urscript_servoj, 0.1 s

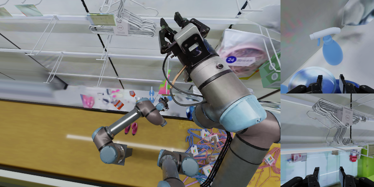R joints 82 -107 66 -138 -52 1, 424 -35 1608, 87 49 0, -49 87 1, 41. L joints 43 2 74 -199 -77 -175, 647 -136 287, 52 -22 -82, -67 -71 -23, 35. Camera 81 -13 1883, 37 12 -92, 12 -99 -8
servoj([1.4332, -1.8639, 1.1468, -2.4167, -0.9133, 0.0109]) # right
rq_move(135) # right
servoj([0.7513, 0.0318, 1.2963, -3.4697, -1.3425, -3.0570]) # left
rq_move(153) # left

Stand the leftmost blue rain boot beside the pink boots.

rq_move(137) # right
servoj([0.7505, 0.0358, 1.2862, -3.4586, -1.3392, -3.0555]) # left
rq_move(255) # left
